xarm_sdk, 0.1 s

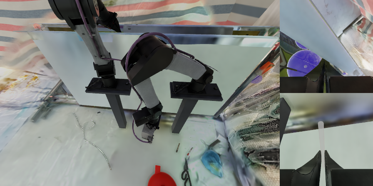R -51 -30 244, 14 -3 -99, 22 98 0, 5. L 254 196 634, 47 -22 -85, 73 -45 52, 0. Camera -399 -2 892, 64 10 -76, 11 -99 -4
right.set_servo_cartesian([-51.3, -29.8, 244.5, 179.7, 8.0, 167.1])
right.set_gripper_position(51)
left.set_servo_cartesian([254.5, 196.5, 633.8, 148.7, -3.2, 60.2])
left.set_gripper_position(0)

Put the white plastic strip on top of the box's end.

right.set_servo_cartesian([-54.6, -7.8, 319.7, 173.2, 7.7, 155.3])
right.set_gripper_position(0)
left.set_servo_cartesian([251.5, 191.2, 634.7, 145.0, -12.7, 44.1])
